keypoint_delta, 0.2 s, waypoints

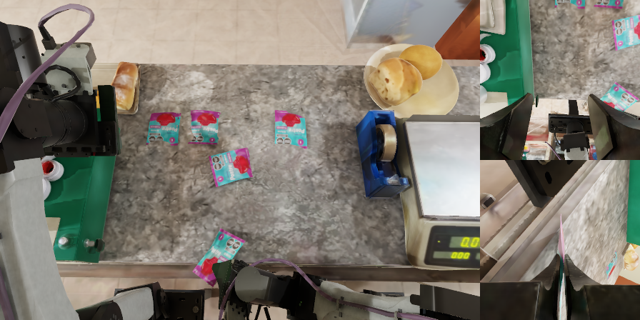R -56 753 23, -79 61 4, -56 -75 35, 4. L -241 470 218, -3 86 51, 100 3 1, 63. Camera 800, 0 93 36, 100 1 0

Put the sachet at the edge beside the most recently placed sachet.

R501461499496495503501501500 L501500500504500499495500499
